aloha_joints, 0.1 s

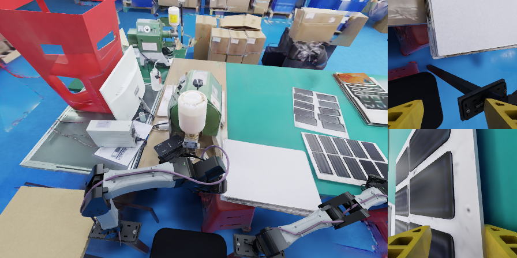R joints -65 169 155 -24 -17 53, 342 -940 34, 58 -57 -58, -67 7 -74, 44. L joints -69 99 89 -48 -1 -65, 162 -100 204, 21 -50 -84, -12 -87 48, 53. Camera -127 -16 888, 65 4 -76, 10 -99 3
[-1.202, 1.722, 1.561, -0.839, -0.019, -1.128, 0.56, -1.140, 2.951, 2.710, -0.412, -0.299, 0.925, 0.46]

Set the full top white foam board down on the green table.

[-1.202, 1.722, 1.561, -0.839, -0.019, -1.128, 0.57, -1.147, 2.897, 2.605, -0.407, -0.311, 0.917, 0.46]
